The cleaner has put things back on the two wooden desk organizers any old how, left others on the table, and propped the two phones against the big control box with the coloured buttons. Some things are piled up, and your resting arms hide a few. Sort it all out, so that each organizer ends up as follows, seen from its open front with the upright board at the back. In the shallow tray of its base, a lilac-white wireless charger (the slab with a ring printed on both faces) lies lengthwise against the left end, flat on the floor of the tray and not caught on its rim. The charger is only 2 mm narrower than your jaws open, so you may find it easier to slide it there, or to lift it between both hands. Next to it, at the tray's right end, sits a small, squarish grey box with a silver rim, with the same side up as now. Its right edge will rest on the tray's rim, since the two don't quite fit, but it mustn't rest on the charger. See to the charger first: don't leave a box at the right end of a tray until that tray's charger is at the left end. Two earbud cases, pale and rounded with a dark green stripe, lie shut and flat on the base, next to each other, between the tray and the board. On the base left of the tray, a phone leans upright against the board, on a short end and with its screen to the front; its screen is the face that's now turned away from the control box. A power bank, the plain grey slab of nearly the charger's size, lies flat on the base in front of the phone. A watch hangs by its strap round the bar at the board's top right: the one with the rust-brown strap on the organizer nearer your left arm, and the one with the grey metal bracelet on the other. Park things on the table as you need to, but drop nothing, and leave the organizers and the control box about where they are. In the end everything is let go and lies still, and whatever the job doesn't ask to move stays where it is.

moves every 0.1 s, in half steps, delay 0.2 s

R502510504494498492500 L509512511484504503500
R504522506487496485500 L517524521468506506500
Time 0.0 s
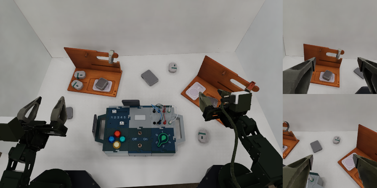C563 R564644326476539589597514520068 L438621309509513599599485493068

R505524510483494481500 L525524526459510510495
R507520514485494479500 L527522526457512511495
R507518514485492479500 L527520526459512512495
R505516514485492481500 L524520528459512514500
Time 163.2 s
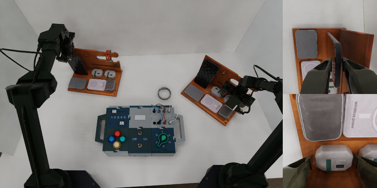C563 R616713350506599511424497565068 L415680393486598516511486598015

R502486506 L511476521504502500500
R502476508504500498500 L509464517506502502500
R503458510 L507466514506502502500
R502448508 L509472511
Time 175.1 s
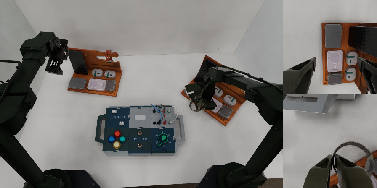C563 R570699330489595470489529595003 L417667368485597517512485598068

R566482476500514474498
R574480472500516468498
R563484478500512474498
R567484480502512474498
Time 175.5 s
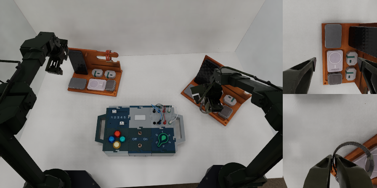C563 R580696327502595470502530595003 L417667368485597517512485598068

R577482479502516470498
R565484482502512474498
R567484484502512472498
R575480485502516468498
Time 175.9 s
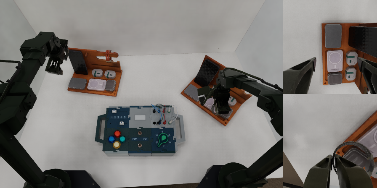C563 R591693324515594471515527595003 L417667368485597517512485598068

R563484488502512474498
R569482490504512474498
R579480493506514468498
R564484494504512474498
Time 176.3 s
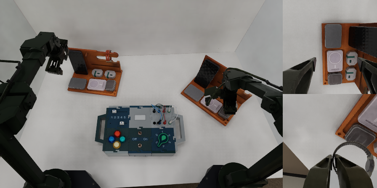C563 R601690323528591471526522594003 L417667368485597517512485598068

R570482496504514472498
R576480503506514468498
R564482506506512474498
R567482514508512472498
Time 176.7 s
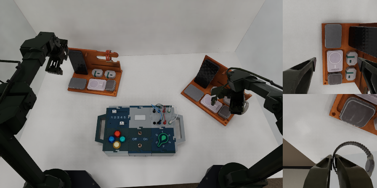C563 R612687323541587471537514592003 L417667368485597517512485598068

R573482518508512468498
R563486516506510474498
R557486519505510476498
R549488525505510478498
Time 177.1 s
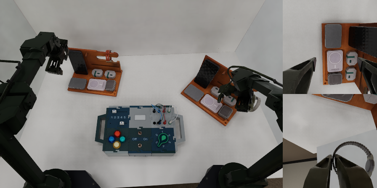C563 R623684326552580472545502589003 L417667368485597517512485598068

R546486527505508478498
R541488521505506480498
R529494512503504486498
R517496513503504490498
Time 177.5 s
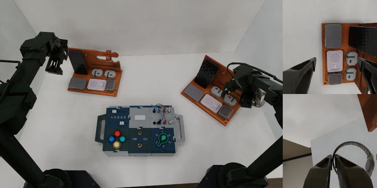C563 R630682330560575472549493587003 L417667368485597517512485598068

R509498515503504490498
R507496516503504490498
R503498518500502492498
R501496520500500492498
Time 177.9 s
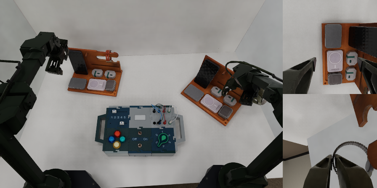C563 R632681332564572472551488585003 L417667368485597517512485598068

R499498518502500492498
R501498516502500492498
R501498510500500494498
R504500506
